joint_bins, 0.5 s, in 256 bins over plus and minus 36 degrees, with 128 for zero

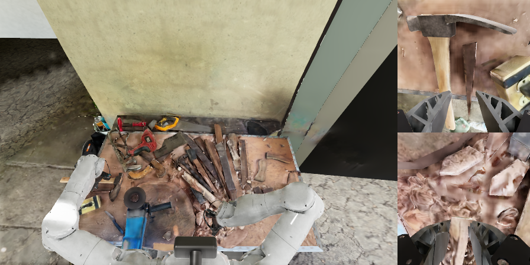R joints -147 52 122 -137 109 30 -20, 250 -99 35, 9 19 -98, 90 -43 0, 25. L joints 144 26 -123 -70 -5 2 -66, 443 571 117, 10 29 -95, -99 1 -10, 32. Camera -56 -7 1174, 64 0 -77, 2 -100 1

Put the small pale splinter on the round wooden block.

138 125 129 125 132 134 132 61 128 128 128 128 128 128 128 108
